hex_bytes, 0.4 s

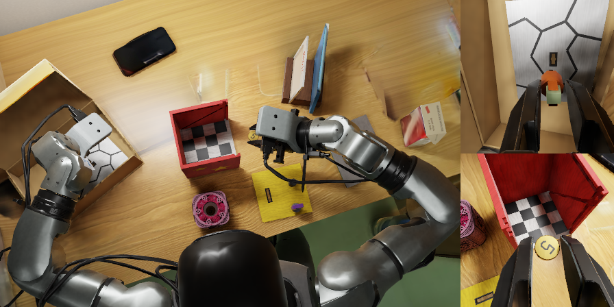R 44 797 188, -77 62 14, 16 -2 99, 19. L -293 864 153, -5 99 10, 72 10 -69, 17. Camera 942, 0 98 19, 100 0 0

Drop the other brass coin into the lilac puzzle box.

88C6F57EE8C7801770FFF800800800800800800FFF
